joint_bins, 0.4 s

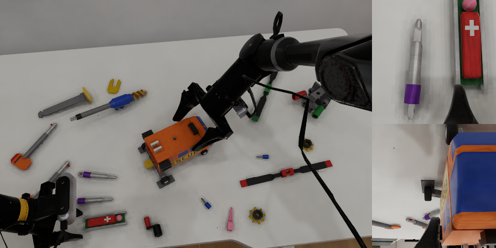R joints 17 152 -104 52 62 51, 378 -25 82, -28 66 -70, -92 -39 0, 80. L joints 8 134 -32 79 -31 20, 213 229 35, 2 -50 -87, -100 -5 1, 41. Camera 19 24 718, 51 -6 -86, -11 -99 0

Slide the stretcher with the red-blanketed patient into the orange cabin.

128 128 128 128 128 128 206 123 137 125 115 126 137 107
